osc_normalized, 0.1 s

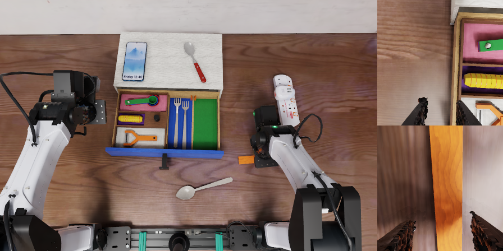R 253 -272 33, 3 -16 -99, -100 -6 -2, 47. L 369 245 152, 42 -1 -91, -1 -100 0, 23. Camera 75 -21 866, 32 -1 -95, -1 -100 1

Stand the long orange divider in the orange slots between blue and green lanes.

[0.010, 0.000, -0.005, 0.000, -0.012, 0.000, -0.03, 0.000, 0.000, 0.000, 0.000, 0.000, 0.000, 0.49]
